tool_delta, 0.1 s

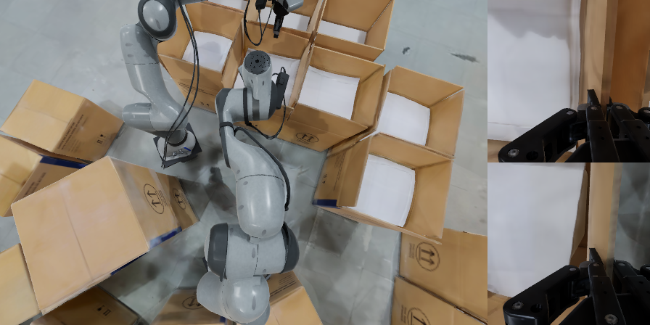R 57 729 421, 7 97 24, -26 25 -93, 7. L 156 723 768, 0 100 -1, 27 1 96, 6. Camera 1204, 0 98 19, 100 0 0

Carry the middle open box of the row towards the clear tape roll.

R501497493501500500493 L500500495500500500494
